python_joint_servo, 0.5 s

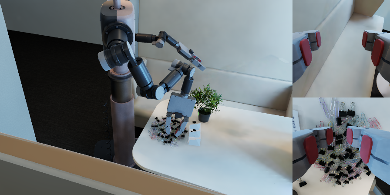R joints -67 95 -138 82 21 -111 -27, 304 -302 35, -21 -7 -98, -95 25 18, 38. L joints -89 -91 110 -93 23 46 -29, 626 415 101, 76 1 -65, 0 -100 -2, 105. Torso joints 154. Base. Camera 59 -1722 1276, 5 82 -56, 100 -6 0
right.servo_j([-1.169, 1.652, -2.405, 1.428, 0.365, -1.942, -0.465])
right.gripper.move(0.038)
left.servo_j([-1.552, -1.596, 1.912, -1.616, 0.403, 0.804, -0.507])
left.gripper.move(0.105)
torso.move(0.154)
base.move(0.000, 0.000, 0.000)

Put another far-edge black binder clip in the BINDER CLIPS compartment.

right.servo_j([-1.193, 1.649, -2.416, 1.423, 0.350, -1.917, -0.460])
